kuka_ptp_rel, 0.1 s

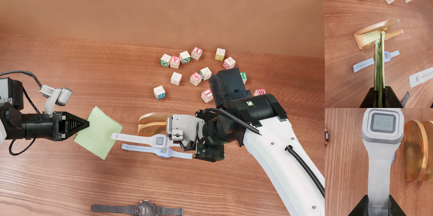R joints 20 93 80 -61 -22 -71, 305 -69 188, 9 44 -89, 99 4 12, 16. L joints 15 92 59 -42 55 17, 336 199 166, 37 -75 -54, -33 -65 68, 5. Camera 40 -17 805, 50 3 -87, 10 -99 2

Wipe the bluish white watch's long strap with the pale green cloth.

R: GRIP(0.0)
L: PTP_REL {A1 -0.18, A2 -1.57, A3 2.79, A4 -3.34, A5 0.03, A6 -0.34}
L: GRIP(0.0)
